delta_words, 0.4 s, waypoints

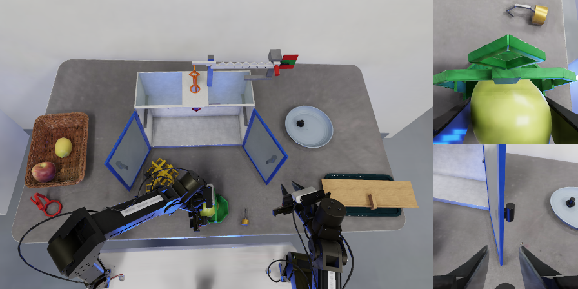R 257 801 235, -25 51 82, 96 0 29, 30. L 15 945 200, 54 84 2, 6 -2 -100, 68. Camera 1002, 4 91 42, 100 -5 0

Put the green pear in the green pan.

R right 0 tipaway 0 open 1 L right 17 down 5 away 4 tipaway 1 ccw 1 tipright 9 close 11
